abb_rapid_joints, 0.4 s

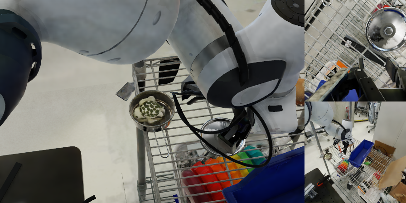R joints 18 46 4 -93 1 136 66, 621 270 85, -8 7 -99, 72 69 -1, 40. Camera 414 -186 829, 6 60 -80, 99 -10 0
MoveAbsJ [18.2,46.0,4.4,-92.6,1.2,136.2,66.2], vmax, fine, tool0;
g_MoveTo 40.1;

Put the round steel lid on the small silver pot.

MoveAbsJ [20.4,54.5,7.4,-83.3,-3.1,134.1,54.2], vmax, fine, tool0;
g_MoveTo 40.3;
